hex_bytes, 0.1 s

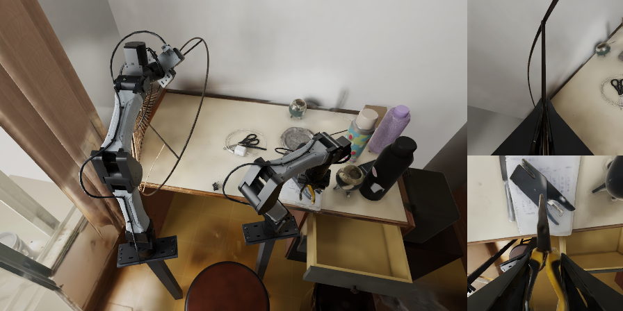R 275 824 528, -1 99 12, 95 4 -30, 45. L -210 533 848, 43 26 86, 62 61 -50, 6. Camera 969, 0 78 63, 100 0 0

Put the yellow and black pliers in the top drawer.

7A18957E97E280A879FFA800800800800800800FFF
